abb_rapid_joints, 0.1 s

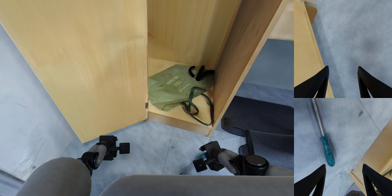R joints 12 72 -37 -126 -51 15 -26, 358 -193 148, 43 23 -87, 79 37 48, 53. L joints 41 37 10 -128 -54 -5 -44, 399 225 155, 55 -25 -80, -83 -3 -56, 41. Torso joints 96. Base. Camera 66 59 814, 70 2 -71, 2 -100 -1
T_ROB_R: MoveAbsJ [11.8,72.5,-37.3,-125.6,-50.9,15.4,-26.3], vmax, fine, tool0;
T_ROB_R: g_MoveTo 52.8;
T_ROB_L: MoveAbsJ [40.9,37.3,10.0,-127.8,-53.6,-4.6,-44.1], vmax, fine, tool0;
T_ROB_L: g_MoveTo 41.4;
Set_torso [96.0];
Set_base [0.0,0.0,0.0];

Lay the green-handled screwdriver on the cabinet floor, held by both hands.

T_ROB_R: g_MoveTo 52.6;
T_ROB_L: g_MoveTo 41.8;
Set_base [9.9,-1.3,0.3];
